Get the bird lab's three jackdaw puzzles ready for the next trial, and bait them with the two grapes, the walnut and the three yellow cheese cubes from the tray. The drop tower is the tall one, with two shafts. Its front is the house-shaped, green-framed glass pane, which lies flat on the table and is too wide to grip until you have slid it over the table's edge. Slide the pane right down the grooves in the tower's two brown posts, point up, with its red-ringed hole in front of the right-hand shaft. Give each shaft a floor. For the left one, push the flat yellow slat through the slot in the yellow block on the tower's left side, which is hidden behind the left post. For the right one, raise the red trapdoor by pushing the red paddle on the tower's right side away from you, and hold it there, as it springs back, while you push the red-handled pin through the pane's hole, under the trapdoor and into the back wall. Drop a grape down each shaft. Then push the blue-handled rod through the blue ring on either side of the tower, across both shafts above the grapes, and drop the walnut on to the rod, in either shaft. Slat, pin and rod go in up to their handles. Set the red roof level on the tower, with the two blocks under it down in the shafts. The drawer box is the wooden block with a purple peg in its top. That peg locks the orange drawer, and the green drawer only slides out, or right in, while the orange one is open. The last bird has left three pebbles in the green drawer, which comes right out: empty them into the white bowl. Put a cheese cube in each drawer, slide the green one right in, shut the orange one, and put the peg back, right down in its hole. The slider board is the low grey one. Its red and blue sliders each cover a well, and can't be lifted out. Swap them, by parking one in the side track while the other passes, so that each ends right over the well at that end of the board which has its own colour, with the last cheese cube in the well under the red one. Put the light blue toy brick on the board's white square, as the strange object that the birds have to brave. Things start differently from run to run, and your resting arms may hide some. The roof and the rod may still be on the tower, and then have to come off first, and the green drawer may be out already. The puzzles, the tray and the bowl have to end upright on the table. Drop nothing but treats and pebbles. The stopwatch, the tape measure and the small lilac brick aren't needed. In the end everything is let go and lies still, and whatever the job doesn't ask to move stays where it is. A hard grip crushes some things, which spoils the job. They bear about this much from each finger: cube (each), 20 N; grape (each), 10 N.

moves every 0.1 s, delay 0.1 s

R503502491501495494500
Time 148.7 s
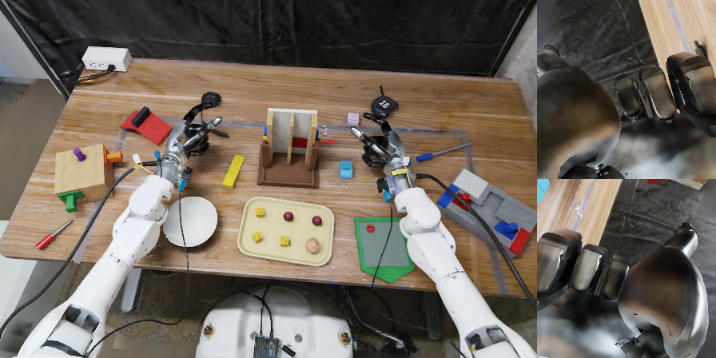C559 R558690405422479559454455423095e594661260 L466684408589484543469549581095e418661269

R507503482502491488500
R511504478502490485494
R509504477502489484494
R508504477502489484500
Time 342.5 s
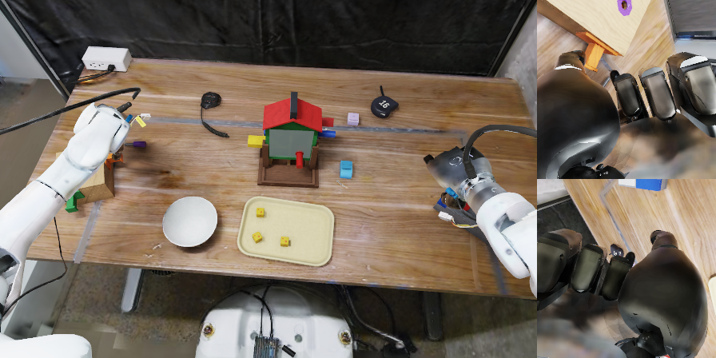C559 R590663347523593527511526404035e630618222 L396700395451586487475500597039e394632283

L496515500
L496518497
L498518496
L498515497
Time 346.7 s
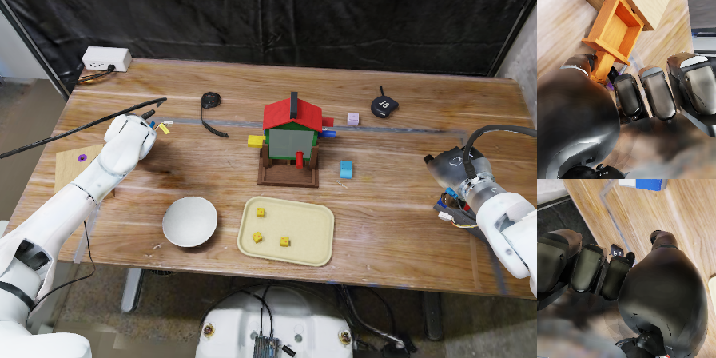C559 R590663347523593527511526404035e630618222 L406709398451586487475500597015e402638288

L501502499
L501501499
L501501499
L501501499
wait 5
L501501499500500499526
L501501499500500500526
L499500501500500500512
hold
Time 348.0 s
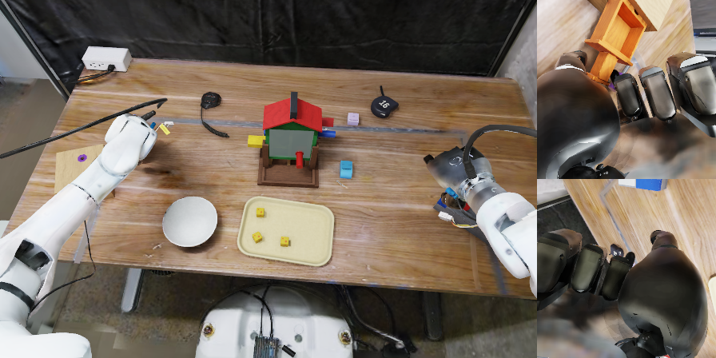C559 R590663347523593527511526404035e630618222 L407710397451586486475501597038e402637288

L499499501
L499498502
L499499501
L502485502
L506471503
L503466498502507502500
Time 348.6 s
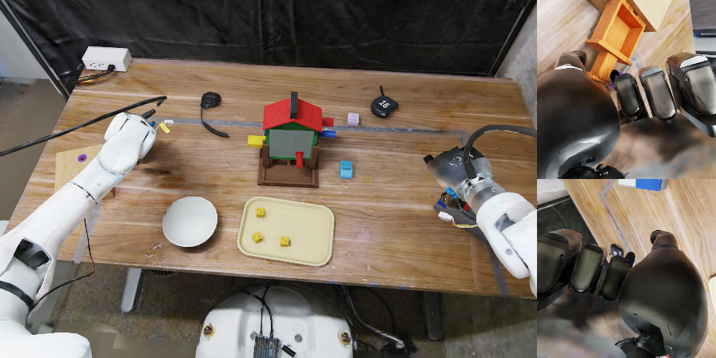C559 R590663347523593527511526404035e630618222 L408705397451586486474502597038e400636286

L498469491503513503500
L489482481502516505500
L487491477502518505500
L486496475501519505500
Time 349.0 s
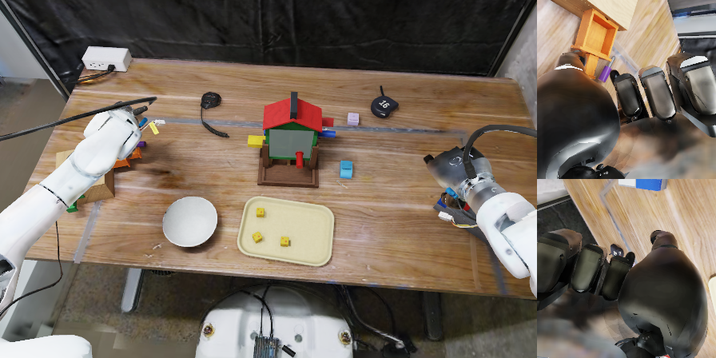C559 R590663347523593527511526404035e630618222 L405696394446584499492496600038e391629280

L485496474501519506500
L486496475501518506500
L486497474501518505500e483464468
L486498474501518505500e488463470
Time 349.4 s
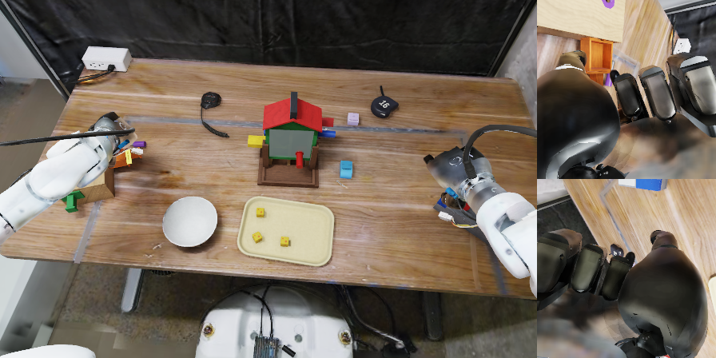C559 R590663347523593527511526404035e630618222 L400693386443580517520493598038e381616267

L484500473500518506500
L485502473500518506500
L483503471501519505500
L479502468501522506500e500522450
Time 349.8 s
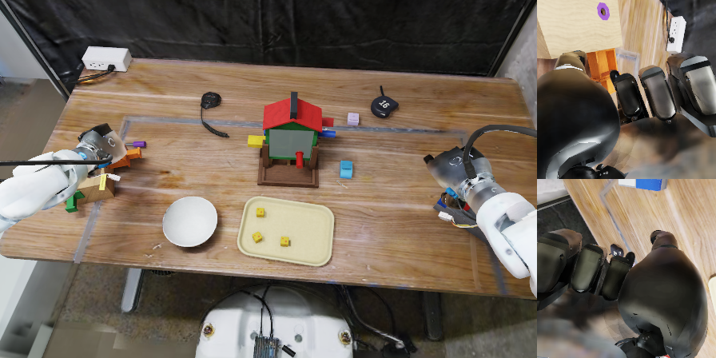C559 R590663347523593527511526404035e630618222 L396691379444576533542492590038e378608256

L475503464501523506500e501528447
L469504463500518505500e502520454
L474501472501515504500
L482500478502516504500
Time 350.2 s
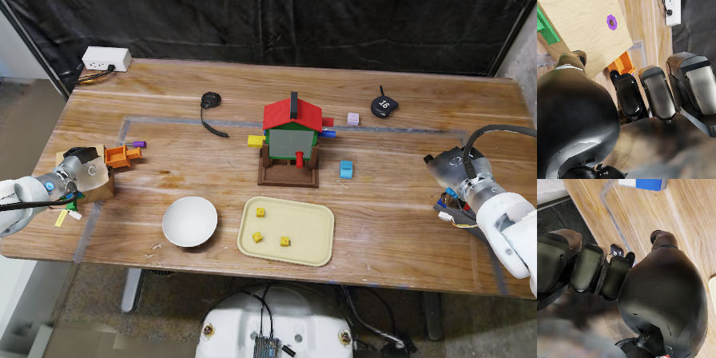C559 R590663347523593527511526404035e630618222 L389692368451570552568494573038e378615240

L482504477502516504500
L482507476501516504500
L482506476501516504500
L482506478501516504500
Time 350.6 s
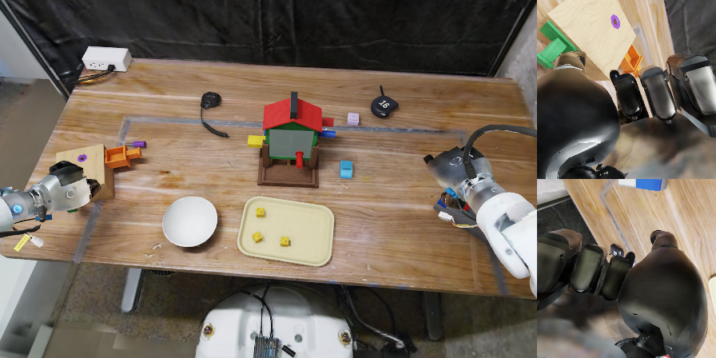C559 R590663347523593527511526404035e630618222 L383692360462565566585497552038e378614234

L484506481501514504500
L487505486501509503500e501503496
L492507494501505501500e501505501
L495509499501502500500
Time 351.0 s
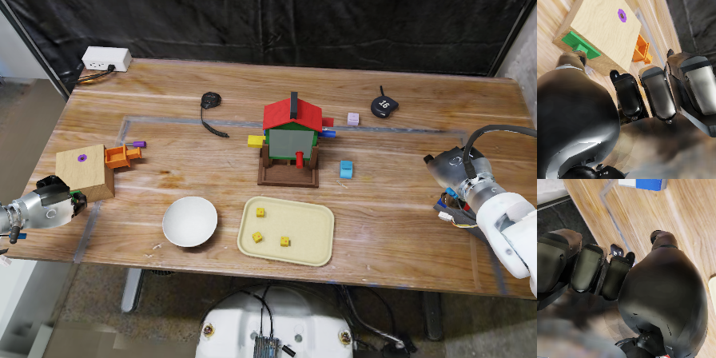C559 R590663347523593527511526404035e630618222 L377694354472562573593500536038e378614232

L496510501500502501500
L497509501
L497508501500502501500
L497509500
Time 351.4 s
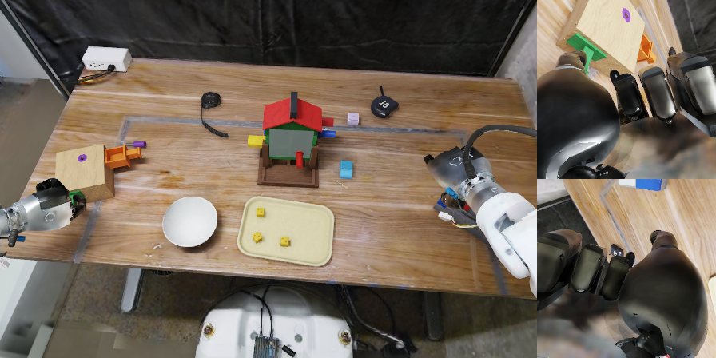C559 R590663347523593527511526404035e630618222 L376697355473561574594500534038e378615234

L497509500499502500500
L498506500
L498502501
hold
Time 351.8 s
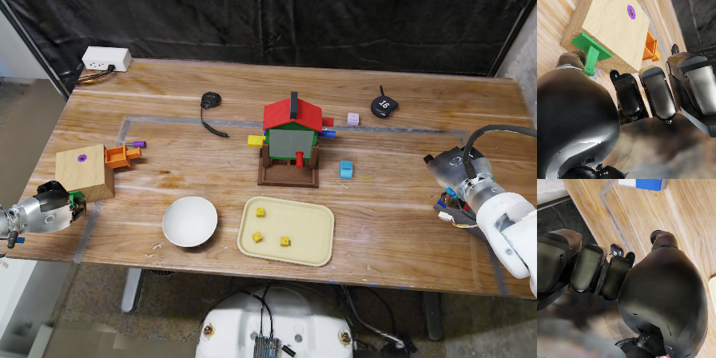C559 R590663347523593527511526404035e630618222 L375700355475562574595501531038e378615236

hold
hold
L499509503
L498515506
L497516505
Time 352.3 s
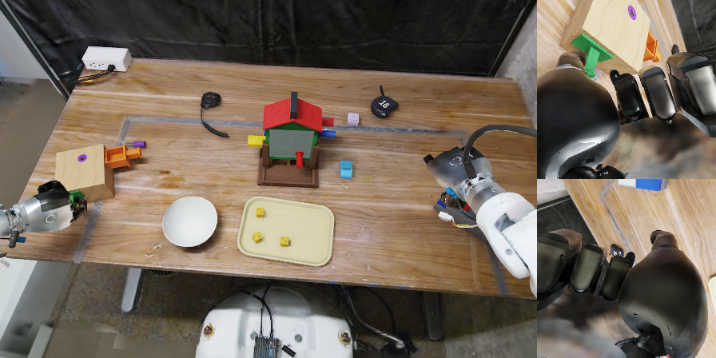C559 R590663347523593527511526404035e630618222 L375701356475562575595500531038e378616238

L498513505
L498510505
L498509504e503512503
L499508503e503513502
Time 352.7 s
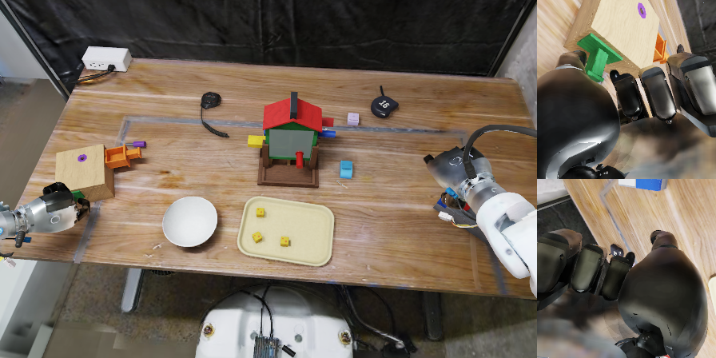C559 R590663347523593527511526404035e630618222 L374707358475562575595501531038e378618242

L500506504
L499503503
L499505502
L499507502
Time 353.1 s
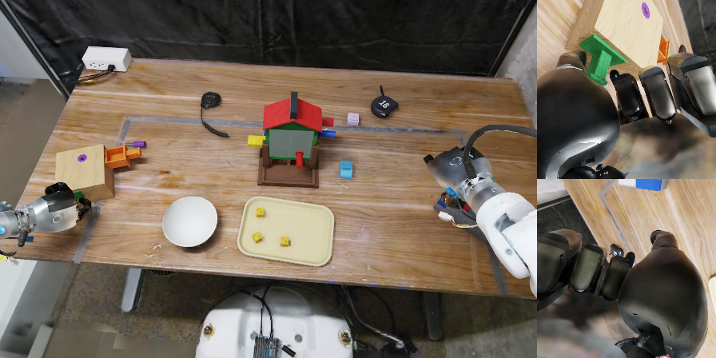C559 R590663347523593527511526404035e630618222 L374708359475562575595501531038e379621243

L499505501
L500502501501500500475
L500501500501500500475
L500502499500500500493
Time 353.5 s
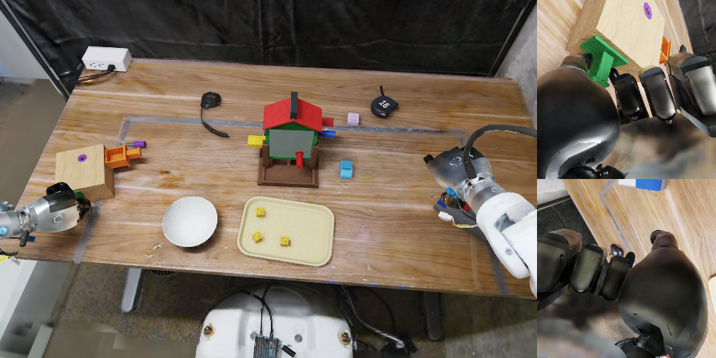C559 R590663347523593527511526404035e630618222 L374709360475561575595500531020e380622243

L499502499
L499502499
L500502499
L500502499
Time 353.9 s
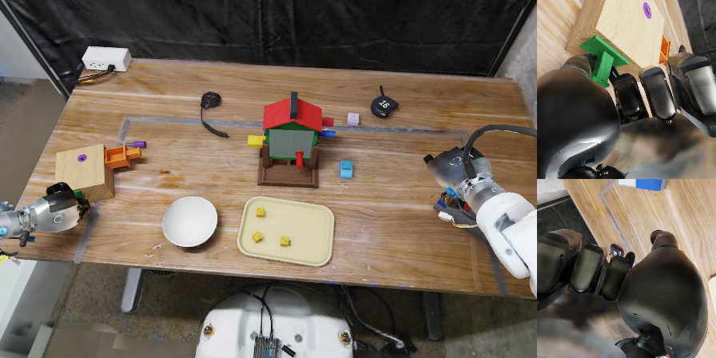C559 R590663347523593527511526404035e630618222 L374709360475561575595500531015e380622243

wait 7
L501501495
L502501492
L503501489
L504501489
L504500489
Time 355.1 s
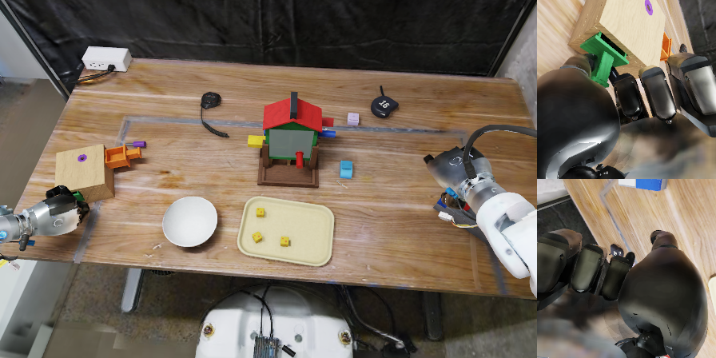C559 R590663347523593527511526404035e630618222 L374710357475561575595501531015e379622241

L503500488
L503500489
L503500490
L503500490
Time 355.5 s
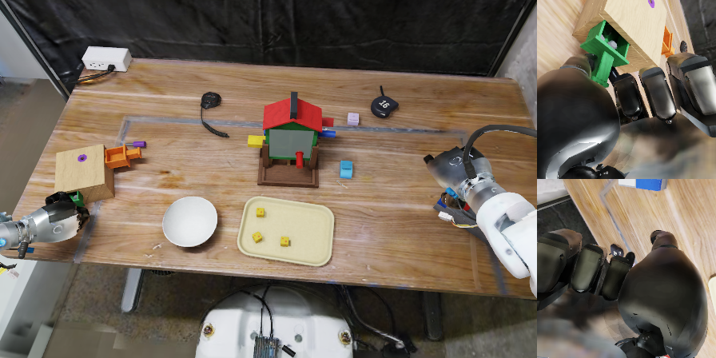C559 R590663347523593527511526404035e630618222 L375710353475561575595500531015e379621237

L504500489
L504499489
L504499490
L504499489500500500495
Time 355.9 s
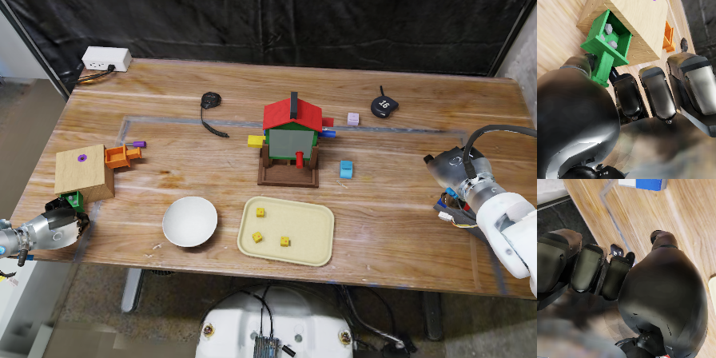C559 R590663347523593527511526404035e630618222 L376710349475561575595501531015e379620233

L504499488500500500495
L504499487500500499494
L504499487500500499495
L506499481500500500489e500489484
